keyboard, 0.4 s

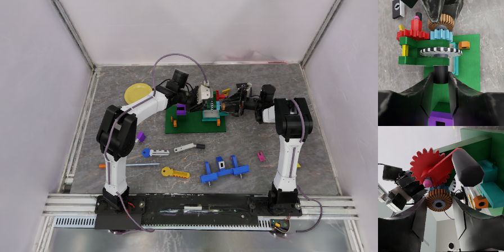R 131 859 576, -97 5 24, -1 96 -27, 44. L 35 849 568, 81 57 15, 3 21 -98, 24. Camera 962, -3 88 48, 100 3 0

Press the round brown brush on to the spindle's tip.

R> a11 r1 s1 x44 L> d14 r1 s1 x10
